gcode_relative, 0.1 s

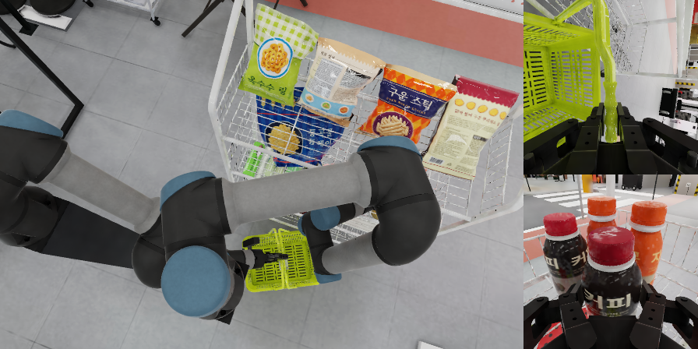R 447 -655 690, 64 -67 -38, -72 -69 1, 58. L 175 -404 318, 37 -77 -51, 22 -46 86, 12. Camera 24 -364 1710, 31 11 -94, 32 -95 0

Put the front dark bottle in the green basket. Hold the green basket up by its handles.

T1 G91 G1 X-6.5 Y6.7 Z7.0 A0.0 B0.0 C0.0 S18.4
T2 G91 G1 X-0.1 Y-0.1 Z7.0 A-0.6 B-0.2 C-1.2 S0.0
